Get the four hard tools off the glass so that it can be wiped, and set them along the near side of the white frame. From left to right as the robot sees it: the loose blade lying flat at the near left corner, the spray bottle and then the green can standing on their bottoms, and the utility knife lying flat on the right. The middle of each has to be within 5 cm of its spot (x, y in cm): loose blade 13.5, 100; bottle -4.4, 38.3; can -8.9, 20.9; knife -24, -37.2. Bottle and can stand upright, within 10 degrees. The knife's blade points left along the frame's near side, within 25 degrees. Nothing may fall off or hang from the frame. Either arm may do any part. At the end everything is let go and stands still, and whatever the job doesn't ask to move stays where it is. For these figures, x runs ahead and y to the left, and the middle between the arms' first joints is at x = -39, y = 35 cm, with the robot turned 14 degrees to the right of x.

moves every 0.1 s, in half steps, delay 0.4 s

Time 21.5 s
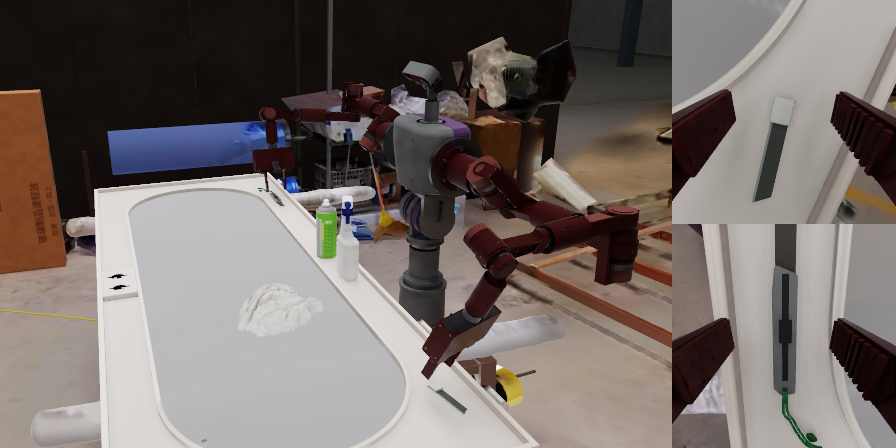C521 R440689868508598480406501466084e518623916 L552687539469591529573502569082e650626566

R498476499 L498474499
R500494500 L498492499
hold
hold
hold
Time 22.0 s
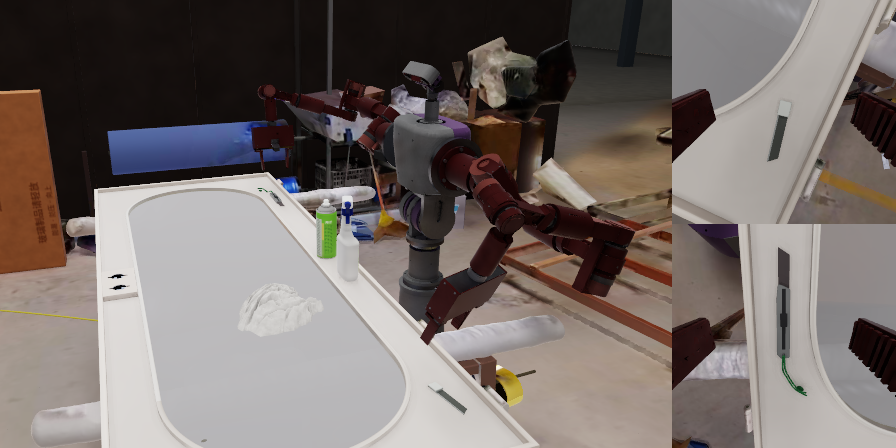C521 R440672869507598480406500466092e516622915 L552670538468590529573504569092e647632564

hold
hold
hold
hold
hold
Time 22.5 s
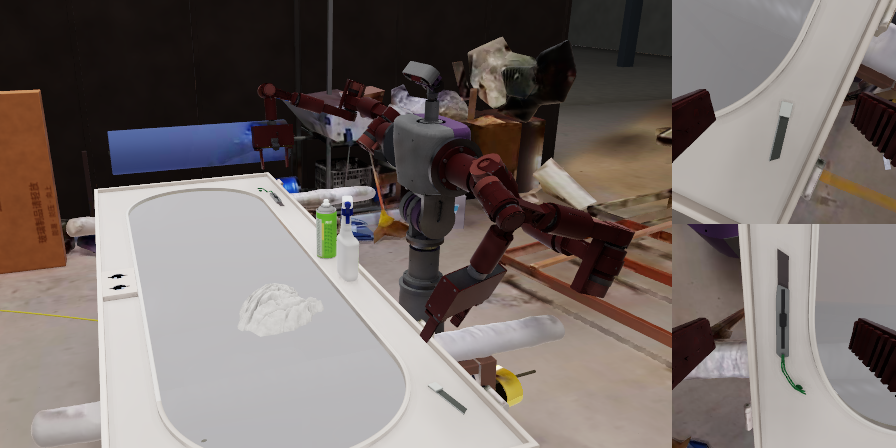C521 R440672869507598480406500466092e516622915 L552670538468590529573504569092e646632564

hold
hold
hold
hold
hold
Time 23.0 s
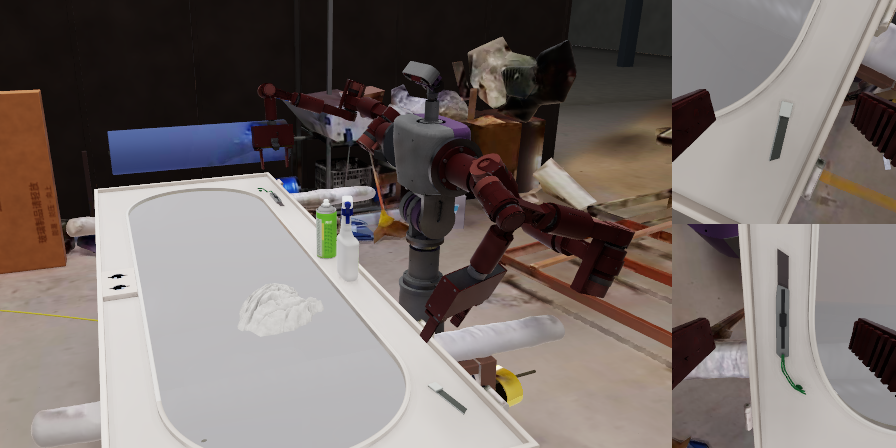C521 R440672869507598480406500466092e516622915 L552670538468590529573504569092e646632564

done
